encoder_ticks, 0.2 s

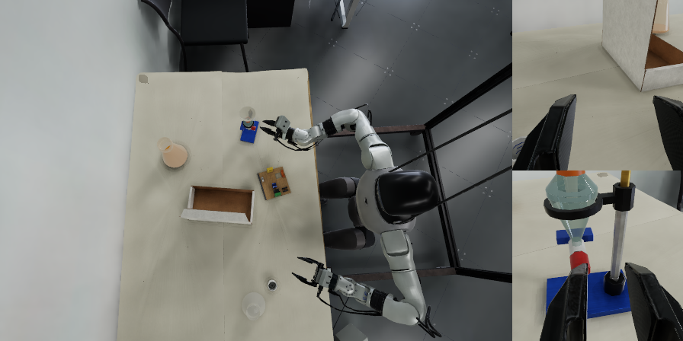R joints -15 -69 31 3 74 -14 -38, 341 -365 100, 85 -49 -18, -49 -87 2, 23. L joints 18 89 -18 -26 -68 -33 8, 285 180 142, 87 -49 -11, -49 -87 0, 49. Camera 417 89 1143, -2 -25 -97, -100 10 0
1881,1265,2405,2079,2888,1885,1612,23,2254,3061,1840,1754,1270,1671,2136,49

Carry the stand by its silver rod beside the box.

1851,1309,2412,2116,2840,1861,1542,23,2254,3061,1840,1754,1270,1671,2136,50
